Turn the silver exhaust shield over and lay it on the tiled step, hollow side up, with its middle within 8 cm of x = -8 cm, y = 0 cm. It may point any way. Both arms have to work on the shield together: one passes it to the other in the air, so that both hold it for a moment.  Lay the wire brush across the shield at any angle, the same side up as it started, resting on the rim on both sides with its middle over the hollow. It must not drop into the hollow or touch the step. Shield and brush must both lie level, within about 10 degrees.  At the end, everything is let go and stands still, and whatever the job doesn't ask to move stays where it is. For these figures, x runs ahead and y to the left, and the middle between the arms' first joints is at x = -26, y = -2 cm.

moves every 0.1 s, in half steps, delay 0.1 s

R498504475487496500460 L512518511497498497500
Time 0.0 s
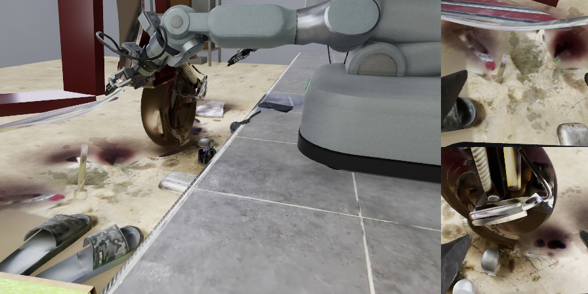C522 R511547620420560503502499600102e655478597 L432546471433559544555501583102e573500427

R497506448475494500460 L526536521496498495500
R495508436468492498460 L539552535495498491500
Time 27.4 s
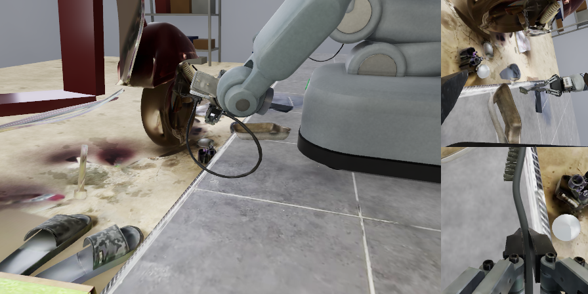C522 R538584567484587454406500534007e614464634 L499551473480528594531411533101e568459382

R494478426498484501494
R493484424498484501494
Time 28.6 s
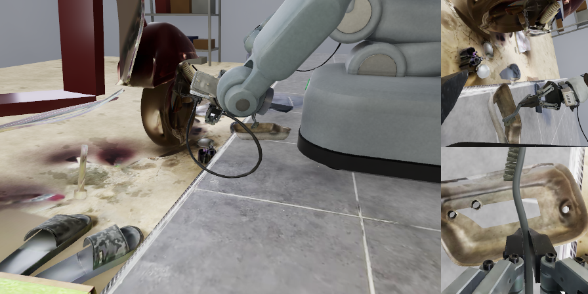C522 R536584530496587450400500509007e600480622 L499551473480528594531411533101e568459382

R498516488
R498516488
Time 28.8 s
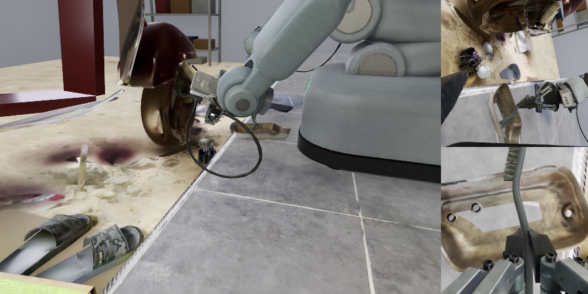C522 R536586529496587451400500509007e600481621 L499551473480528594531411533101e568459382

R499514490500498500494
R499512492
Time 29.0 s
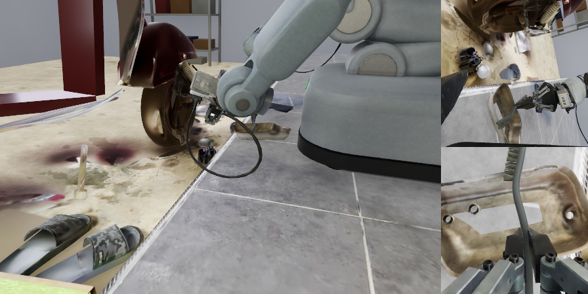C522 R536588528496587451400500508007e599482620 L499551473480528594531411533101e568459382

R499512490
R499512490
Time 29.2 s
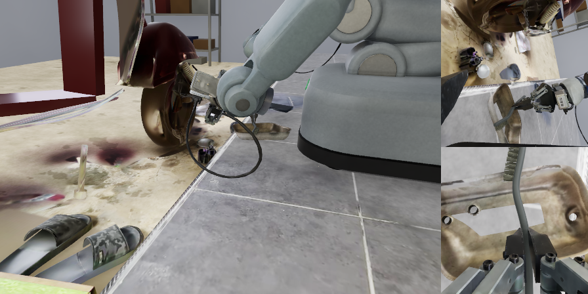C522 R536589528497587451400501508007e598483619 L499551473480528594531411533101e568459382

R499508492
R501502496
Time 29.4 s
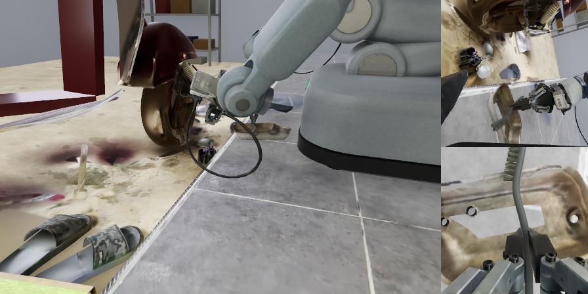C522 R535590527497587451400500508007e598483618 L499551473480528594531411533101e568459382

hold
hold
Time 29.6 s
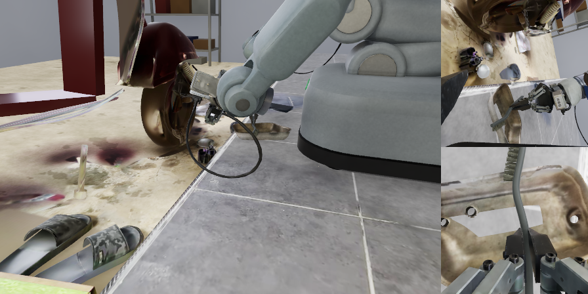C522 R535590527497587451400500508007e598483618 L499551473480528594531411533101e568459382

hold
R501498497498498501540
R502498499500498500540
R501498502500500500532
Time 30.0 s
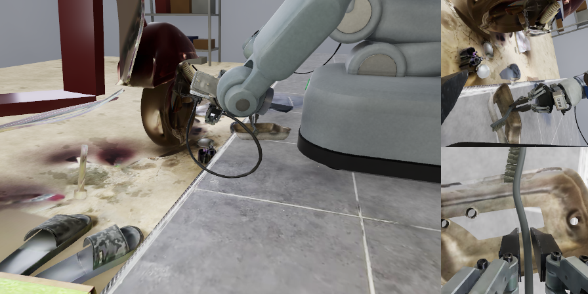C522 R536590527497587450400500507033e598483618 L499551473480528594531411533101e568459382

R499496503500500500513
R498474507
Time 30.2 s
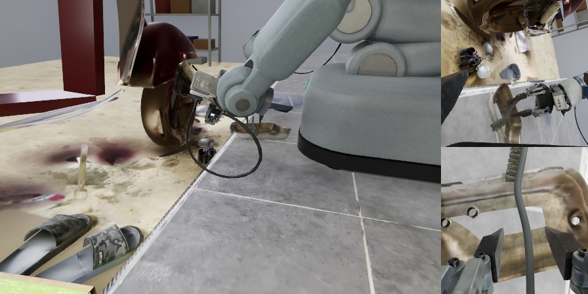C522 R536590527497587450400500507044e598483618 L499551473480528594531411533101e568459382

R499452509
R494426513
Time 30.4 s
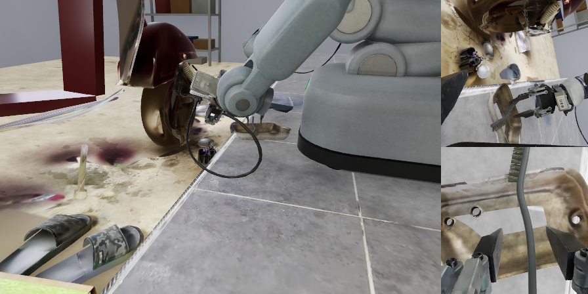C522 R536586528497587451400501507045e599481620 L499551473480528594531411533101e568459382

R494410515
R494412515
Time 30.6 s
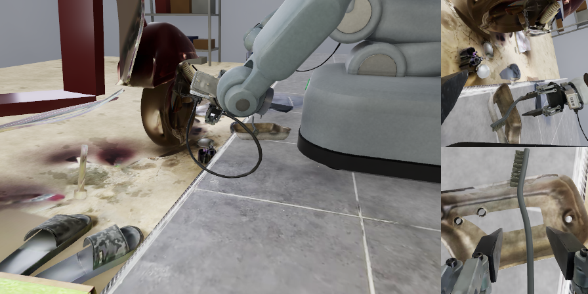C522 R536577530497587451400501507045e600478624 L499551473480528594531411533101e568459382

R494420513
R496452506
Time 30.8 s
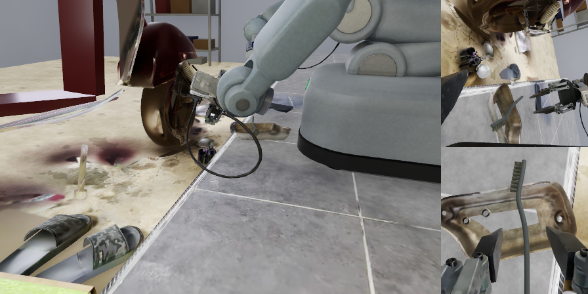C522 R537570531497587451400501507045e601475626 L499551473480528594531411533101e568459382

R494482500
hold
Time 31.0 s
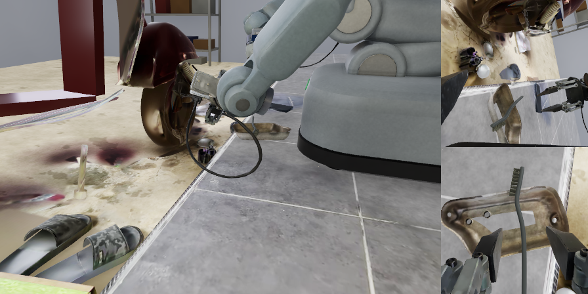C522 R536568531497587450400500507045e601474627 L499551473480528594531411533101e568459382

hold
hold
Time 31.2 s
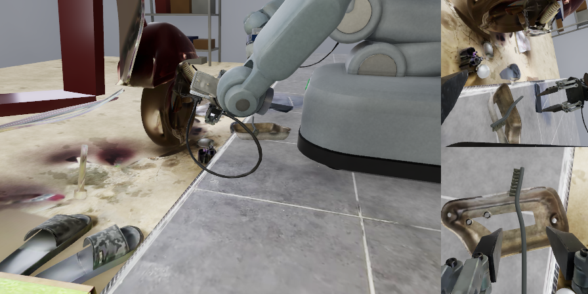C522 R536568531497587450400500507045e601474627 L499551473480528594531411533101e568459382

hold
hold
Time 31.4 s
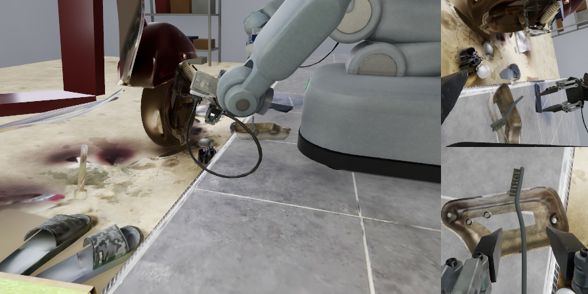C522 R536568531497587451400500507045e601474627 L499551473480528594531411533101e568459382

hold
hold
